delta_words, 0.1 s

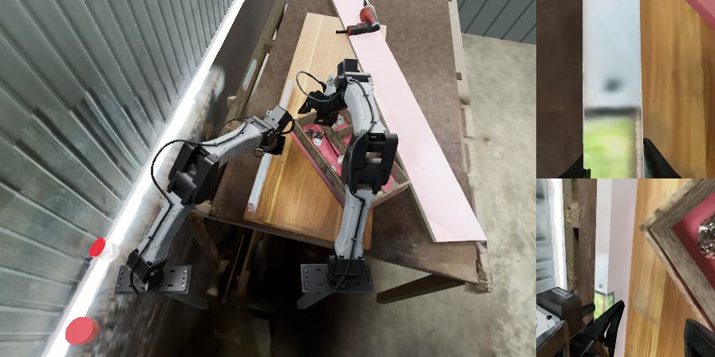R 153 726 647, -52 80 29, 81 57 -14, 67. L 29 851 607, 11 89 45, 97 0 -25, 23. Camera 922, 2 87 48, 100 -2 0

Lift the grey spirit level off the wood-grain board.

R open 1 L right 5 up 39 away 7 tipaway 3 tipright 2 close 23
